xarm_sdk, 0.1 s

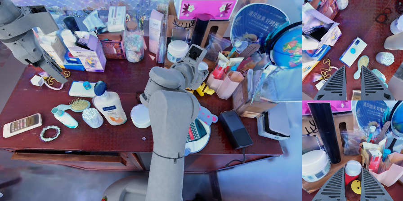R 726 -219 87, 70 -42 -57, -52 -85 -1, 47. L 589 272 150, 6 -7 -100, -76 -65 0, 45. Base. Camera 303 -86 567, 47 7 -88, 13 -99 -1
right.set_servo_cartesian([726.2, -218.9, 87.0, -179.1, -54.9, -32.0])
right.set_gripper_position(334)
left.set_servo_cartesian([589.4, 272.3, 149.9, -180.0, -5.1, -49.3])
left.set_gripper_position(322)
base.move(0.0, 0.0, 0.0)

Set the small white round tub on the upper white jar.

right.set_servo_cartesian([722.5, -220.4, 87.5, -179.3, -54.8, -31.7])
right.set_gripper_position(220)
left.set_servo_cartesian([589.4, 272.1, 149.7, -180.0, -5.1, -49.3])
left.set_gripper_position(326)
